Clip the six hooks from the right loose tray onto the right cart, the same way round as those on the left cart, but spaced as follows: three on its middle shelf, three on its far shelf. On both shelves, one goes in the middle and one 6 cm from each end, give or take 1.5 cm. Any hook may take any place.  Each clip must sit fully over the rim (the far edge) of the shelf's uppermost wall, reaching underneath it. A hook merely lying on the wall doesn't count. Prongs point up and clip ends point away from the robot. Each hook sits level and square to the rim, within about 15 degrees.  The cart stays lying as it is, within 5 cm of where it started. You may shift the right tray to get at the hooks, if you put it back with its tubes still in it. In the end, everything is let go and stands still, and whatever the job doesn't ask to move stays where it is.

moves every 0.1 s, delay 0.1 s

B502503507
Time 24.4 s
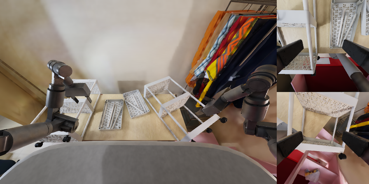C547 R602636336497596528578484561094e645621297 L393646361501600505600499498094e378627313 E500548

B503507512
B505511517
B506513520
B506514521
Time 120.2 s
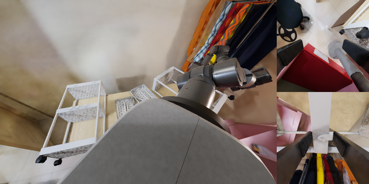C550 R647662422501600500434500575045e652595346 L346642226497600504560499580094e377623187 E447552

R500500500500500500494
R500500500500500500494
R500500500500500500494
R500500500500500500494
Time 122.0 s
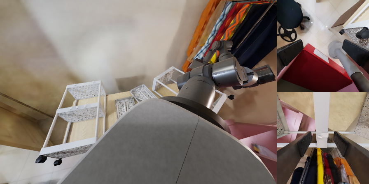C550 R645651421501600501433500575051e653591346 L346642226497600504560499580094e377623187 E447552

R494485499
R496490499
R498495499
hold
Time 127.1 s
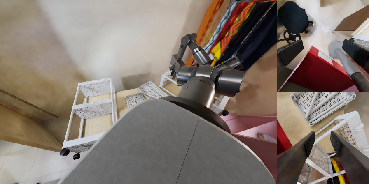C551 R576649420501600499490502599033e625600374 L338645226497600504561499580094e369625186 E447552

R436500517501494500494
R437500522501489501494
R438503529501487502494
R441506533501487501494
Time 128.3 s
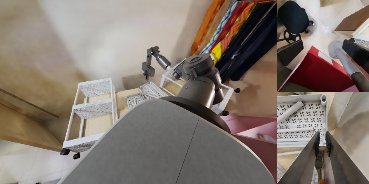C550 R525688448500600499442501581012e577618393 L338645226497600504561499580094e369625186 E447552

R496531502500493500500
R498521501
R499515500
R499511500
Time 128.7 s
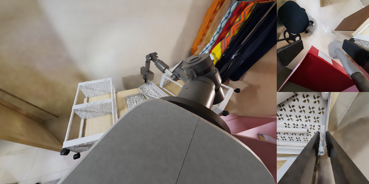C550 R524698449500600500437500578012e575621391 L338645226497600504561499580094e369625186 E447552

R499506501
R500504500
R500502500
hold
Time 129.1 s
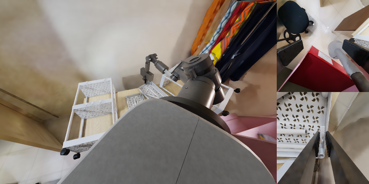C550 R524700449500600499437500578012e575622390 L338645226497600504561499580094e369625186 E447552

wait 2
R497501491
R493503481
R496508485
R498512492
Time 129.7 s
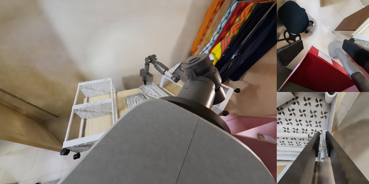C550 R522702444500600499436501577012e575623389 L338645226497600504561499580094e369625186 E447552

R500515497
R500516500
R500511500
R500507500
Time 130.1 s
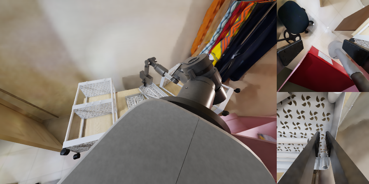C550 R522707443500600500437500578012e575625388 L338645226497600504561499580094e369625186 E447552

R500503500
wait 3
R500502500
R499502500
R499502499
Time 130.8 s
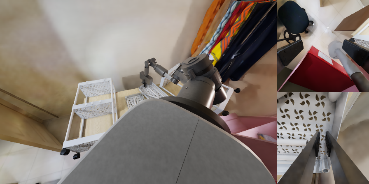C550 R522709443500600499437501577012e575626387 L338645226497600504561499580094e369625186 E447552

R500503500
R503501498
R505499495
R506499494
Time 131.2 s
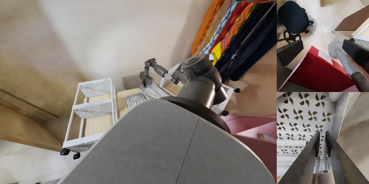C550 R522709443500600500436500577012e576626387 L338645226497600504561499580094e369625186 E447552

R507500492
R506501494
R504500497
R501497499
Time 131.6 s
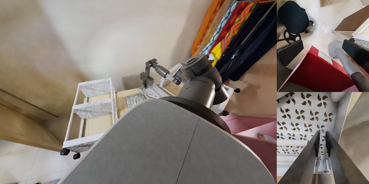C550 R524709440500600500436500577012e579626386 L338645226497600504561499580094e369625186 E447552

R500494500
R497495504
R494496507
R495497505
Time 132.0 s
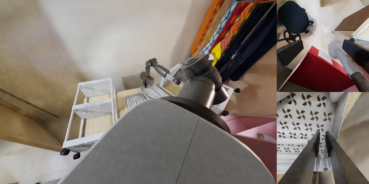C550 R523707442500600500437500578012e578626386 L338645226497600504561499580094e369625186 E447552

R497498504
R499500502
hold
hold
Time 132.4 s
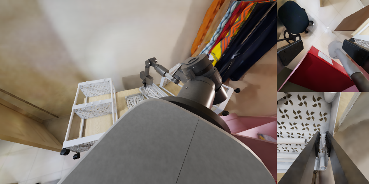C550 R523707442500600500437500577012e577625387 L338645226497600504561499580094e369625186 E447552

hold
R501500497
R503500494
R502503496
R501506499
R500504500
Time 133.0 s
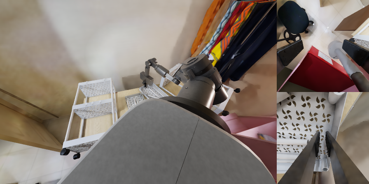C550 R523708441500600500436500577012e578626386 L338645226497600504561499580094e369625186 E447552

R499501500
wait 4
R500501500
R500502500
R500503500
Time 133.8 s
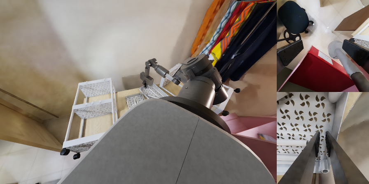C550 R523709441500600500436501577012e578626386 L338645226497600504561499580094e369625186 E447552

R503501498
R505498495
R505499494
R506500494
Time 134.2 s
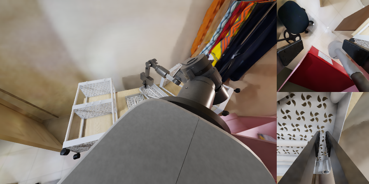C550 R524709439500600500436500577012e579626385 L338645226497600504561499580094e369625186 E447552

R504501495
R503501497
R501497499
R499494500
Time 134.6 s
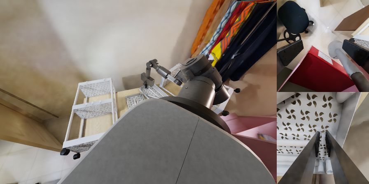C550 R526709438500600500436500577012e581626385 L338645226497600504561499580094e369625186 E447552

R497495502
R495497505
R496498505
R498498503
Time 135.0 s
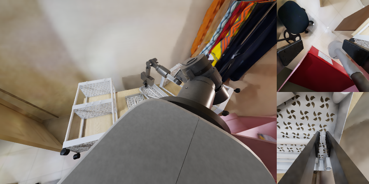C550 R524707440500600500437500578012e580626385 L338645226497600504561499580094e369625186 E447552

hold
hold
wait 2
R503499505
R506499509
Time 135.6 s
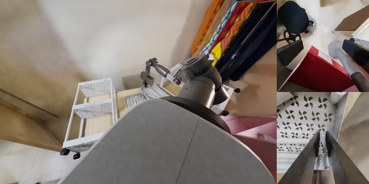C550 R525707440500600499437501577012e580625386 L338645226497600504561499580094e369625186 E447552

R508499510
R508499509
R506500506
R504500504
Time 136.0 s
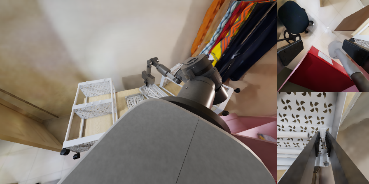C550 R528707444500600499437501577012e580624387 L338645226497600504561499580094e369625186 E447552

R502500502
R501500502
hold
hold
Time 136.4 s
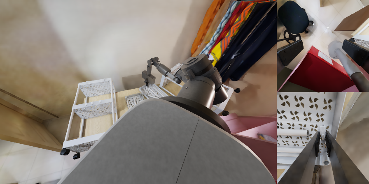C550 R528707444500600499437501577012e580624387 L338645226497600504561499580094e369625186 E447552

R500499500500500500495
R500499500500500500495
R500500500500500500495
hold
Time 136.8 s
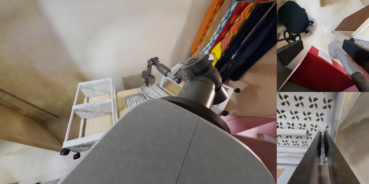C550 R529706445500600499437501577004e580624387 L338645226497600504561499580094e369625186 E447552

hold
hold
hold
R500500500500500500507
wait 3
R501493499
R502487499
R503475500
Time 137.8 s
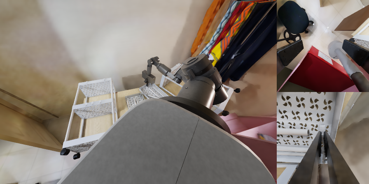C550 R529704444500600499436501577004e581623388 L338645226497600504561499580094e369625186 E447552

R504466499
R502456500500506500500
R501447501500512501500
R501439502500516502500
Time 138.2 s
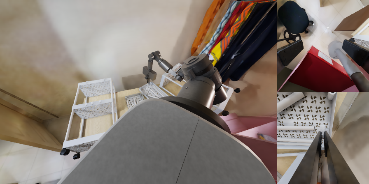C550 R530686444500600499443501582004e583618391 L338645226497600504561499580094e369625186 E447552

R502436501500520501500
R510434500501521501500
R518437498500520502500
R532446496500521502500
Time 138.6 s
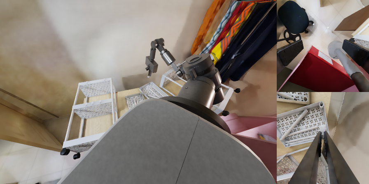C550 R534658444498600499470500596004e587611394 L338645226497600504561499580094e369625186 E447552

R545454494501521501500
R557470493501521501500
R563482492500521501500
R568493490500521501500
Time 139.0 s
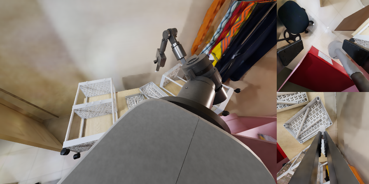C550 R556644440496600501502499600004e604601390 L338645226497600504561499580094e369625186 E447552

R566499490500521501500e578450465
R541500494499512499500e548462478
R541501493499511499500
R529501495500510501500
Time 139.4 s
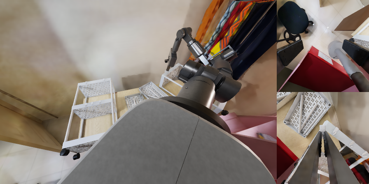C550 R575643438494600503524499597004e625591380 L338645226497600504560499580094e369625186 E447552

R542500494500514501500
R559502490500519501500
R566501490500522501500
R565502489499522502500
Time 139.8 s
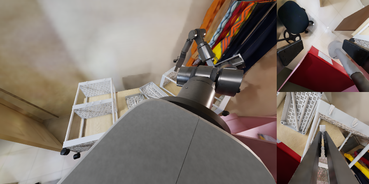C551 R599643434494600505549499587004e632596368 L338645226497600504561499579094e369625186 E447552

R565501490500521502500
R566505489500517501500
R566507488500513500500
R552517488500507500500
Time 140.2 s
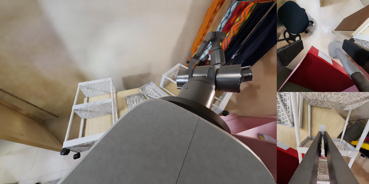C551 R626644429494600506569500572004e636602357 L338645226497600504561499580094e369625186 E447552

R538527489e504512481
R523527492e500513486
R512524494
R505517496
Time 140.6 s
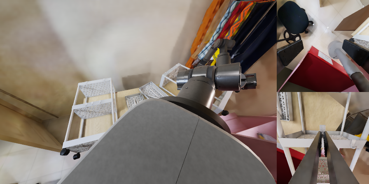C551 R638655425494600507571499571004e638605350 L338645226497600504561499580094e369625186 E447552

R502510497
R501505499
hold
hold
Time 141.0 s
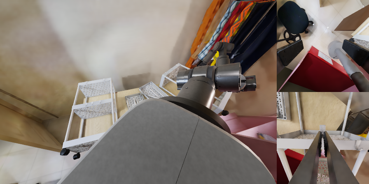C551 R638658425494600506571500571004e638607348 L338645226497600504561499580094e369625186 E447552

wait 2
R503502497
R506503494
R506503493
R505503494
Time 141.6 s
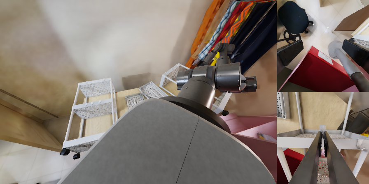C551 R640659423494600506571500571004e638607347 L338645226497600504561499580094e369625186 E447552

R504502495
R503501497
R502500499
hold
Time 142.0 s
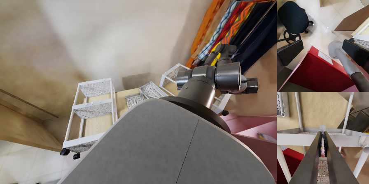C551 R641659421494600506571500571004e639608345 L338645226497600504561499580094e369625186 E447552

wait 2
R500501499
R501501498
R502501497
R503500497
R503500497
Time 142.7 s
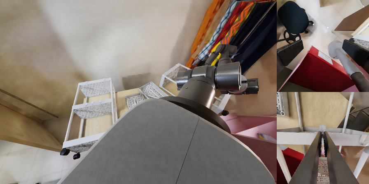C551 R642660420494600506571500571004e639608344 L338645226497600504561499580094e369625186 E447552

R503501497
R503501497
R503501497
R502501497
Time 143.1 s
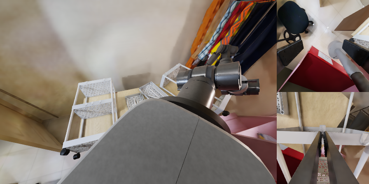C551 R643660419494600506571500571004e639608343 L338645226497600504561499580094e369625186 E447552

R502500497
R502500498
hold
hold
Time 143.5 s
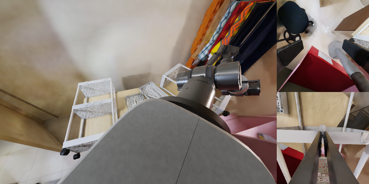C551 R644660418494600506571500571004e639608342 L338645226497600504561499580094e369625186 E447552

hold
R500500499
R501500499
R502501498
R502501498
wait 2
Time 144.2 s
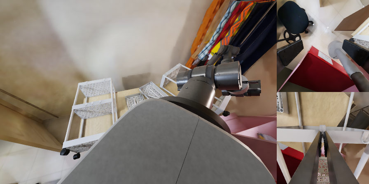C551 R644660418494600506571500571004e640608341 L338645226497600504561499580094e369625186 E447552

hold
hold
R500500500500500500514
R500500500500500500511
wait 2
